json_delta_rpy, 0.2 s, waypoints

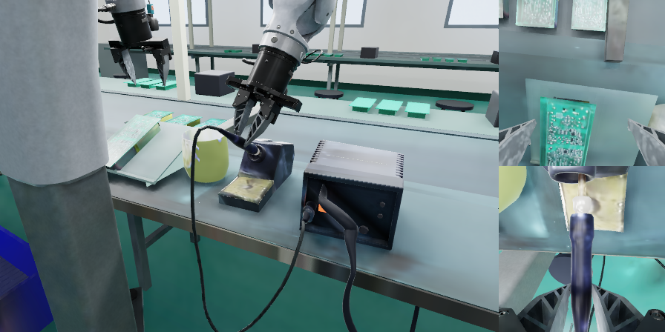R 173 -243 134, -45 21 -87, -11 -98 -18, 17. L 287 65 192, 21 2 -98, 10 -99 0, 80. Camera -305 -493 318, 82 41 -40, 44 -90 0

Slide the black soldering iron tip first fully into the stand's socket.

{"right": {"position": {"x": 10.1, "y": 1.3, "z": -5.3}, "rotation": {"roll": 0.3, "pitch": 0.0, "yaw": 0.0}, "grip": 0.00}, "left": {"rotation": {"roll": 0.0, "pitch": 0.1, "yaw": 0.0}}}
